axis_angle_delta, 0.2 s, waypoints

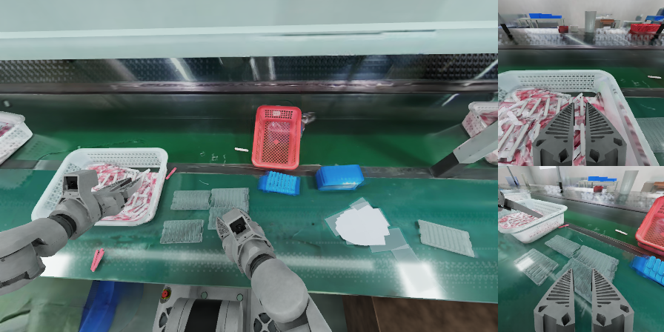R 514 -65 22, 60 44 -66, 58 -81 -1, 44. L 606 249 58, 76 1 -65, 2 -100 0, 27. Camera 332 -165 611, 53 6 -85, 5 -100 -4

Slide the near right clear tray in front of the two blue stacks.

right position: 0.1 -0.3 -0.5; rotation: -0.70 0.38 -0.61 0.4; gripper: 4.5
left position: 0.0 0.0 0.0
